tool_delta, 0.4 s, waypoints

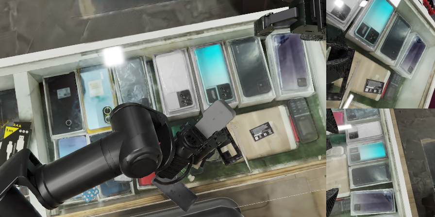R 242 865 353, -24 97 6, 97 24 3, 95. L 127 1026 195, 42 82 39, 67 1 -74, 17. Camera 1054, 0 97 23, 100 0 0

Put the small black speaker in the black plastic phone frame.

R500500500500500500500 L499500501500500500533
